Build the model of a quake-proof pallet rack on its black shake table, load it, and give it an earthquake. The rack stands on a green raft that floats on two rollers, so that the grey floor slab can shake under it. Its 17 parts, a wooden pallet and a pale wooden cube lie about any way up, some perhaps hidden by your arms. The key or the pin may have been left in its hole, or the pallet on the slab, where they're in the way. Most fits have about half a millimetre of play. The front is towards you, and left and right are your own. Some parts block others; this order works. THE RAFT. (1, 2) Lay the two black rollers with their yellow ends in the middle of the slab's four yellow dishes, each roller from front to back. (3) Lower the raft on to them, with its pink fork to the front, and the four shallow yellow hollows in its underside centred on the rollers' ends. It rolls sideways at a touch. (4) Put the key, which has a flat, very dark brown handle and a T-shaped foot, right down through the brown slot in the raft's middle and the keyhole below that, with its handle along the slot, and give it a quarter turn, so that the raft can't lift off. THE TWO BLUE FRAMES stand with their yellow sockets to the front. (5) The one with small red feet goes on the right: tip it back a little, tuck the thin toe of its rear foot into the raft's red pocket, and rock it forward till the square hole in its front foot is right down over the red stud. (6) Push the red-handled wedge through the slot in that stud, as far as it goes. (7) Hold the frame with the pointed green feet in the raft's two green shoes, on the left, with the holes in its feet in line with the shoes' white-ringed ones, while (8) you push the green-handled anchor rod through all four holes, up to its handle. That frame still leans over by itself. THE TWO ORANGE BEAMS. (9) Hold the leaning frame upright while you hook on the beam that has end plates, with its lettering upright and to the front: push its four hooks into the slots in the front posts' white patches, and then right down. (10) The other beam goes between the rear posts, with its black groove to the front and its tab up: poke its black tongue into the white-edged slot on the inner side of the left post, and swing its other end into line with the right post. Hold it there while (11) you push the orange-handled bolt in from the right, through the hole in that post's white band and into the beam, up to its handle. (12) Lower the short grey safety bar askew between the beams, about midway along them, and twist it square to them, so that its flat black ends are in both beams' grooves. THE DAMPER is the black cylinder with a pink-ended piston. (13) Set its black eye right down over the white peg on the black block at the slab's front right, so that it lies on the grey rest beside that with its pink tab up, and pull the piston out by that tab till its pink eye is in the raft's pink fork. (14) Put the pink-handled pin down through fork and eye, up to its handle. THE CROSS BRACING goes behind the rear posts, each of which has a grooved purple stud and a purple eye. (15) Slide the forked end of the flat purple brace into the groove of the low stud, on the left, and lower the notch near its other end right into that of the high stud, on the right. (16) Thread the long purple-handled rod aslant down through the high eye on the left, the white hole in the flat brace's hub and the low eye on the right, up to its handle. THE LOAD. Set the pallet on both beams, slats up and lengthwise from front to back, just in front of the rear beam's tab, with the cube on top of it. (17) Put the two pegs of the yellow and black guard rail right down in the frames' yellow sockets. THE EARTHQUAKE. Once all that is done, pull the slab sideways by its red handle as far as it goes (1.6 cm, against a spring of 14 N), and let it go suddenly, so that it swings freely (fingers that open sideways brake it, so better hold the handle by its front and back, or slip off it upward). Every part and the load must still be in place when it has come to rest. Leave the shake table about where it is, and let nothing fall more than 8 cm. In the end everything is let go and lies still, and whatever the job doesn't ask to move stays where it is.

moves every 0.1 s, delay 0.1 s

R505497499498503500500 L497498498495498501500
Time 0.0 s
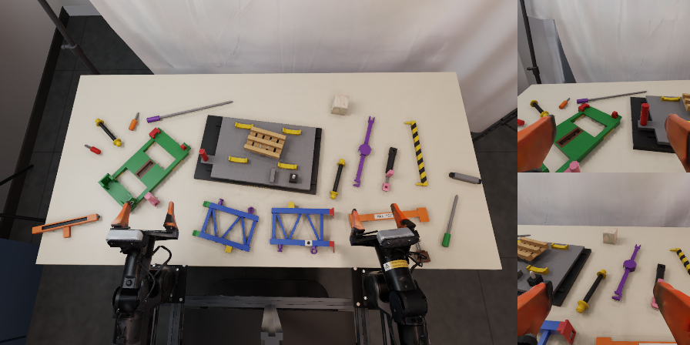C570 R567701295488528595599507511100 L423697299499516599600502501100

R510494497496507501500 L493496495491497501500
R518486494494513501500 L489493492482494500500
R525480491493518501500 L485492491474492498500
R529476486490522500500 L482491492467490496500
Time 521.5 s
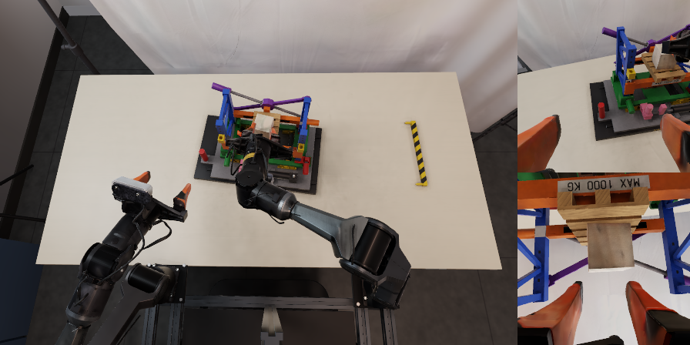C570 R497685346513551585403490521043 L441675306524551583596502472091

R553463514500526529500
R559472514499528530500
R560480514498528529500
R561490513497529529500
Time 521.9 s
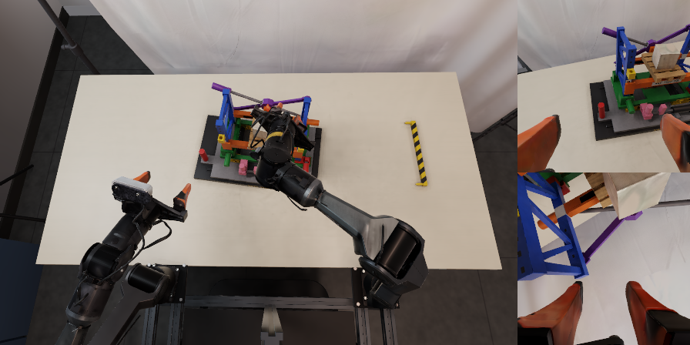C570 R514673351521555581420462546043 L441675306524551583596502472091

R562497512496529528500
R561508511495529526500
R560515509495529525500
R558523509495529524500
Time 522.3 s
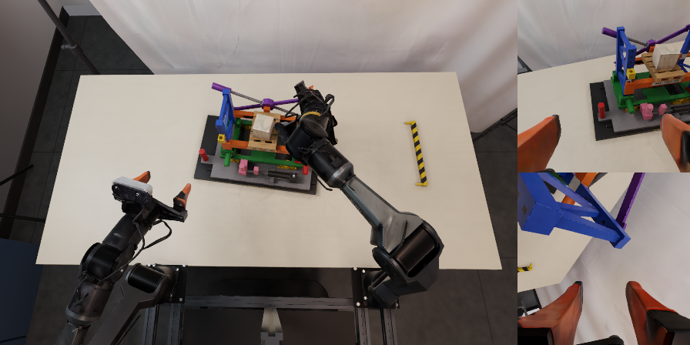C570 R535673356529565570452446570043 L441675306524551583596502472091

R557530508494529523500
R556534506494529522500
R554536505494529522500
R552540504494529521500
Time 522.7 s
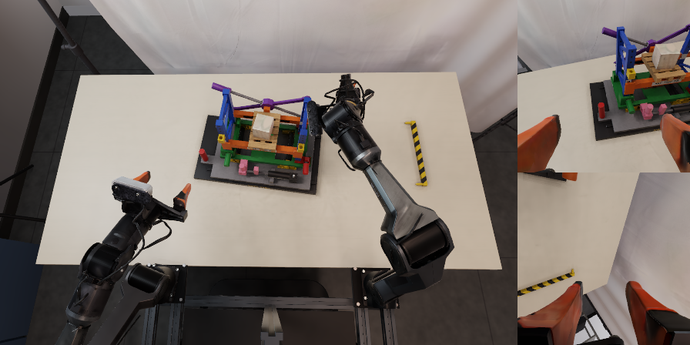C570 R553679358534575557487444582043 L441675306524551583596502472091

R551542502494529521500
R550544500495529521500
R550545498495529521500
R549545496496530520500
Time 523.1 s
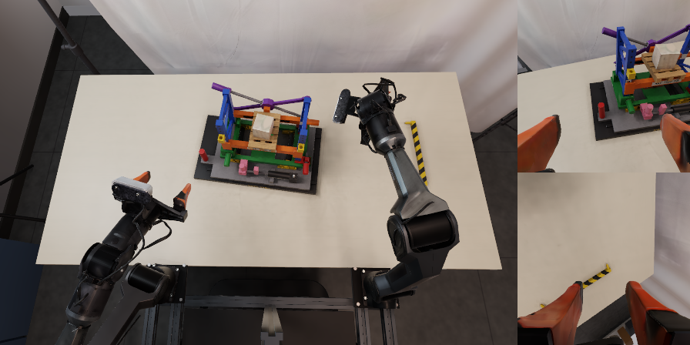C570 R574693358533586538532452582043 L441675306524551583596502472091

R549545495496530520500
R548545493497531520500
R548545491498531520500
R547545489499532519500
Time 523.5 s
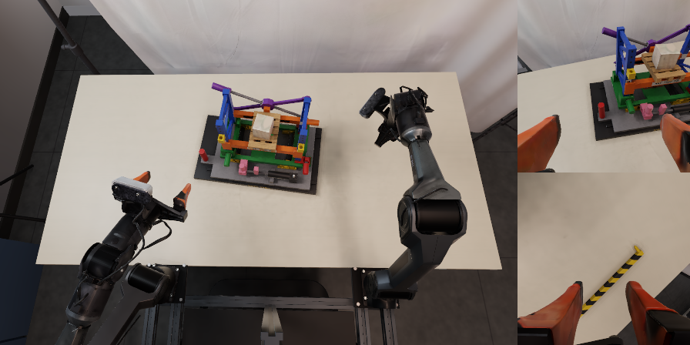C570 R589704356527593525562464569043 L441675306524551583596502472091

R546544488500532519500
R545543487501532518500
R544542486501532517500
R540539486502530516500
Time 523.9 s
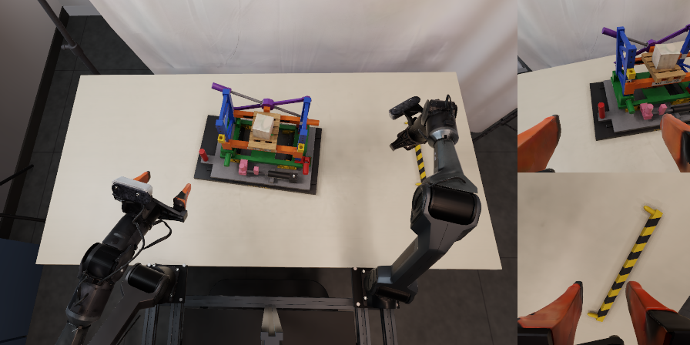C570 R608719351514598514590481539043 L441675306524551583596502472091

R536536487502528514500
R530530489503523511500
R525526492503520509500
R517521493502514507500
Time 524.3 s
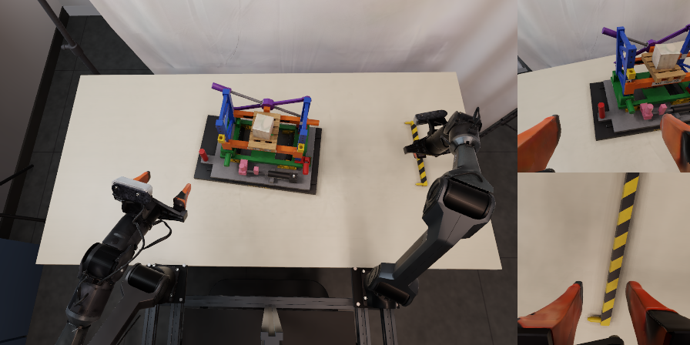C570 R620730346505599512599494511043 L441675306524551583596502472091

R511517494501510506500
R505511497501505504500
R502507499501503503500
R500505501
